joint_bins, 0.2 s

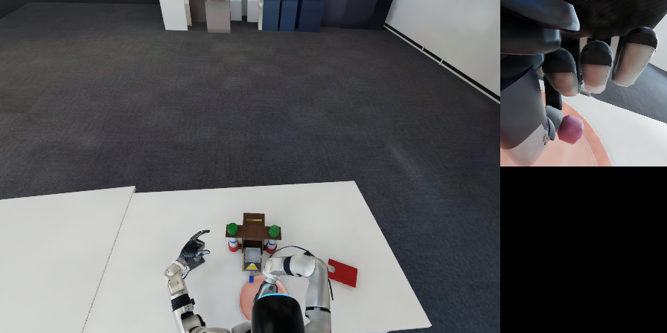R joints -90 -24 126 9 -93 -8 -71, 177 -10 58, 10 31 -94, 99 -12 7, 16, tips -10 -84 123, -12 -112 122, -1 -82 78, 13 -84 73, 29 -89 66. L joints -18 29 24 17 -17 23 -54, 347 191 197, 18 -89 43, 98 11 -18, 74, tips 12 42 135, 11 137 134, 20 80 82, 32 83 75, 44 86 63. Camera -127 66 1125, 68 -3 -73, -1 -100 3

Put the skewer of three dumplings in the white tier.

122 106 118 106 149 128 168 0 128 128 128 128 128 128 128 128 128 128 128 128 128 128 128 128 128 128 128 128 127 127 228 128 128 128 128 128 128 128 128 128 128 128 128 128 128 128
